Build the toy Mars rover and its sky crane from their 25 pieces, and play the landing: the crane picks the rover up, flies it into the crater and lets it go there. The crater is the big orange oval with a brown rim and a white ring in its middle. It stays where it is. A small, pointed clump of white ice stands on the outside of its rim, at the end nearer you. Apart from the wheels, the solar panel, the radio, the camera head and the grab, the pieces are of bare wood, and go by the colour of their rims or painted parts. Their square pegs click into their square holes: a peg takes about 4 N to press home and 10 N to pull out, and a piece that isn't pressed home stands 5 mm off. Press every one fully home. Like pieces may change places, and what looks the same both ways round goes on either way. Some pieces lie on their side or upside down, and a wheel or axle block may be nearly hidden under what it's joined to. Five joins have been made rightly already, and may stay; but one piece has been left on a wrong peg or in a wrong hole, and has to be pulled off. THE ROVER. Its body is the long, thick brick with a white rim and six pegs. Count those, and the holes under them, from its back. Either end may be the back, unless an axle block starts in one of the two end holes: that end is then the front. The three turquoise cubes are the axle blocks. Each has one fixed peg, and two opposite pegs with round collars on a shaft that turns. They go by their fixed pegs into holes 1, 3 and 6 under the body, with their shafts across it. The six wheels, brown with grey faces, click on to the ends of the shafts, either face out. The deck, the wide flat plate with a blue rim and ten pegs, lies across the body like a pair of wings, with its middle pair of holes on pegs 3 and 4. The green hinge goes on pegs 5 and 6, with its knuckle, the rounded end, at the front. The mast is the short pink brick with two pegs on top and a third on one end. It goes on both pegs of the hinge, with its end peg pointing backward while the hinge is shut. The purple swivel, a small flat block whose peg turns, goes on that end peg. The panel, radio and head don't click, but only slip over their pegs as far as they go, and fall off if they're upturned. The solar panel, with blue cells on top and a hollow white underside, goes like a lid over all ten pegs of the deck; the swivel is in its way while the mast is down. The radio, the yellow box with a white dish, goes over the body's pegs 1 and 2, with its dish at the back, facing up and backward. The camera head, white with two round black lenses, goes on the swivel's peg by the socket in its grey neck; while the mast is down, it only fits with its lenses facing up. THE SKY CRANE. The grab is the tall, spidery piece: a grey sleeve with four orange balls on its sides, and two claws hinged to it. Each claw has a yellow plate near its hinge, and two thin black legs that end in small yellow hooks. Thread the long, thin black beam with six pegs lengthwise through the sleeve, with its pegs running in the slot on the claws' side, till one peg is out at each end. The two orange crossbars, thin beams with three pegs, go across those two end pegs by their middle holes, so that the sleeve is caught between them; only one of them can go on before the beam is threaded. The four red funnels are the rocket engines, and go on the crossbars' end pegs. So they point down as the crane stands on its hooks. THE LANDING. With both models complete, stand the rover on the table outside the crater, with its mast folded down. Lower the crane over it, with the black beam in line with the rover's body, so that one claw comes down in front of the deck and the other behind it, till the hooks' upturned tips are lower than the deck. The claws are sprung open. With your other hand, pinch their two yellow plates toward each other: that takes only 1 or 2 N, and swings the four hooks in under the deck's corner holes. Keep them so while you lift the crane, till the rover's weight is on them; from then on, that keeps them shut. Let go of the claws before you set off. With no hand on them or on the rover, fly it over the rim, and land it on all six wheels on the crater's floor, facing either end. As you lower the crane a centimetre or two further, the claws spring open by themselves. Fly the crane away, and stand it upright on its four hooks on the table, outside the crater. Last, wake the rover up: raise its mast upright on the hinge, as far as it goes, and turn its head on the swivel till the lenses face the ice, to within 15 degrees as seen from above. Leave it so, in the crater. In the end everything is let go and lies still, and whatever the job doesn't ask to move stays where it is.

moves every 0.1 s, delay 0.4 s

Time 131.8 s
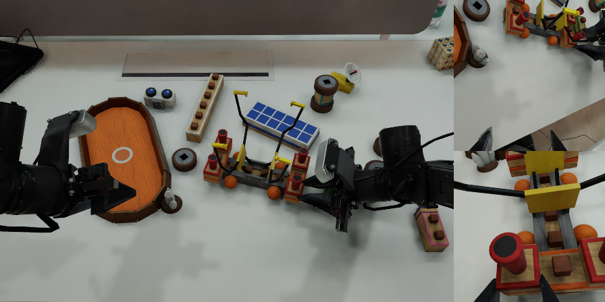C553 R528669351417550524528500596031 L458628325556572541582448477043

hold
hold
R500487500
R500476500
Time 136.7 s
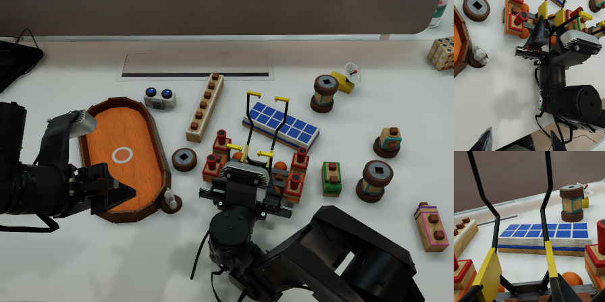C553 R507663363529499596596501471054 L458628325556572541582448477043

hold
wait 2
R500489499 L502500503495495496507
R500476499500500500490 L504500506489490492507
R498462496503498509490 L507500512479480486505
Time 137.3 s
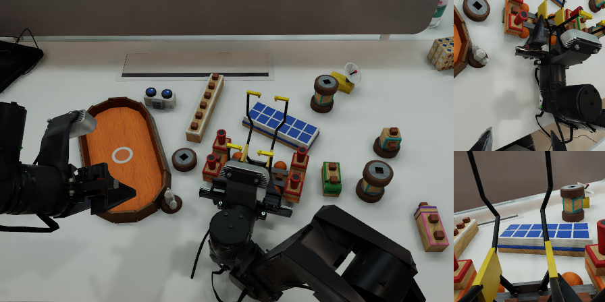C553 R507663364529499596596501471054 L458628325556572541582448477043

R494450493508496519490 L509500516472473482500
R488446491512492533490 L510501518465468479500
R486450489512490541490 L511502518462465478500
R484462487510488549490 L511502518460464478500
R483469487510486555490 L511502518459464479500
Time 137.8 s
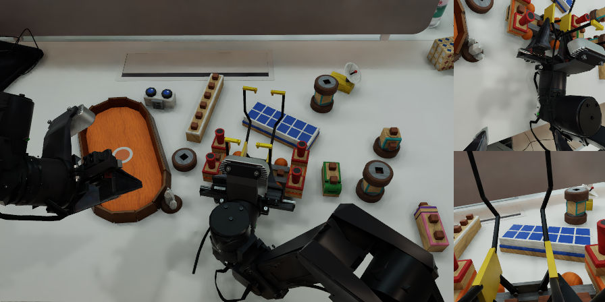C553 R506656363523503597597502476054 L460629330558572538576435506050

R482477486507485559490 L511501517458464480500
R482479486505486561490 L511501517458464482500
R483477487503488558490 L510501515461467484500
R484477488501489554490 L509502513464470486500
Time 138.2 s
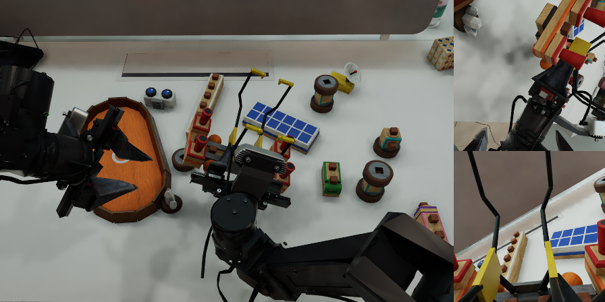C553 R501647359508504600590543491054 L463630336562572531548434558050

R488475491500491547490 L507501510469476488500
R491474493500493541490 L506500508473479490500
R494475495501496531490 L504500504480485493500
R496476496502498524490 L503500502485489495500
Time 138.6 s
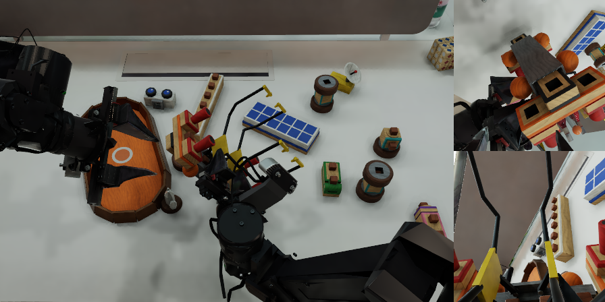C553 R493647353484507598542591500054 L467631344566571524498470595050

R499476498504501516490 L502500500491494497500
R501477500505502511490 L501499499495498499500
R503477501506503509490 L501499498
R503477501506503508490 L501500497
